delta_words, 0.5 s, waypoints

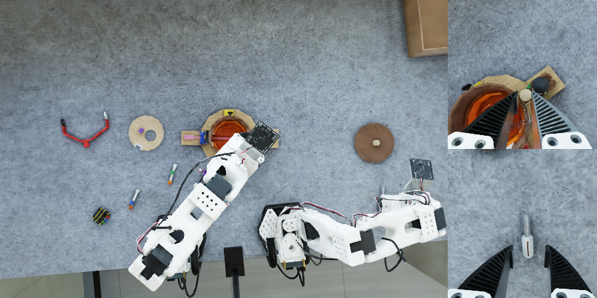R 337 668 -107, 0 100 0, 100 0 -6, 23. L 59 596 15, 40 79 46, 76 -2 -64, 9. Camera 696, -1 100 1, 100 1 0

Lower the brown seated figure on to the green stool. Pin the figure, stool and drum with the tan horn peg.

R right 0 tipaway 0 close 1 L down 5 away 1 tipaway 1 close 9
